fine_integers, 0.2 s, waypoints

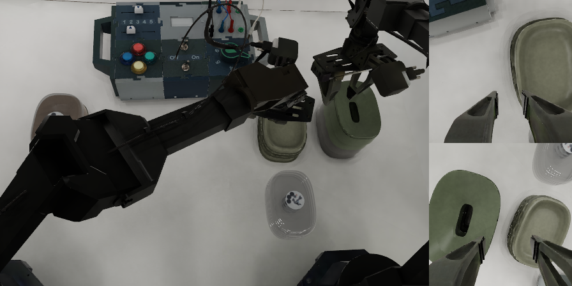R 362 -312 157, -30 0 -95, -29 95 9, 47. L 347 -170 107, 25 -3 -97, -22 -98 -3, 23. Camera 4 -2 767, 39 -9 -92, -4 -100 8
36174,-31164,15718,4365,-28069,-692,4717,34744,-16972,10709,-30957,3428,-4047,2290

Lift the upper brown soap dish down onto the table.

35961,-26374,16063,10175,-27373,-26,4650,35356,-9040,13600,-30787,6428,-2123,2894
